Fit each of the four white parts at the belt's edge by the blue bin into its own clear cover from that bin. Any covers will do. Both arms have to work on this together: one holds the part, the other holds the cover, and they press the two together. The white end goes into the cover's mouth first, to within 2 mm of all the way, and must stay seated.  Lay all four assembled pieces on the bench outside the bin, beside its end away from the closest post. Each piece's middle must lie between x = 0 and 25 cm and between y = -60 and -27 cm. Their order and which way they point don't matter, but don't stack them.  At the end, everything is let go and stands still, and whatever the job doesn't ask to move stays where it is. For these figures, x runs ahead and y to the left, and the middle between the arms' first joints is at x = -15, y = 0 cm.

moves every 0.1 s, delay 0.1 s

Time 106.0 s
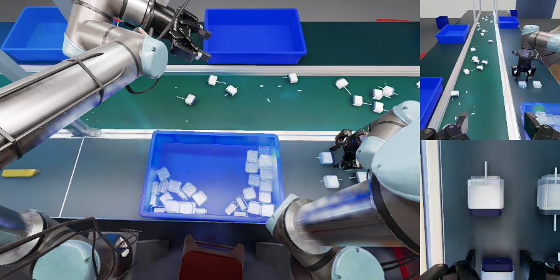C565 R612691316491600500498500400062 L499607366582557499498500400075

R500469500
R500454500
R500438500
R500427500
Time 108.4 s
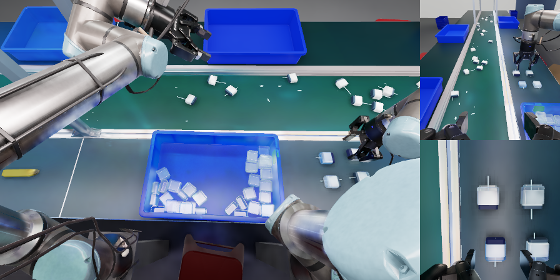C565 R613669316491600500498500400062 L499607366582557499498500400075

done
